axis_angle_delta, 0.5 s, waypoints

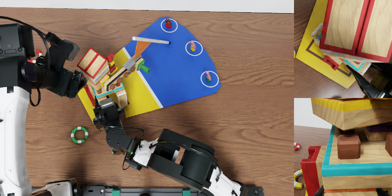R 311 168 115, 92 40 -1, 40 -92 1, 31. L 309 225 274, 40 -35 -85, -46 -88 14, 77. Camera 15 40 893, 36 -3 -93, 0 -100 3

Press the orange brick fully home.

right position: 0.0 0.0 0.0; rotation: 0.36 -0.85 0.38 0.4; gripper: 0.0
left position: -3.8 7.0 -11.0; rotation: -0.67 0.18 0.72 50.6; gripper: 7.8
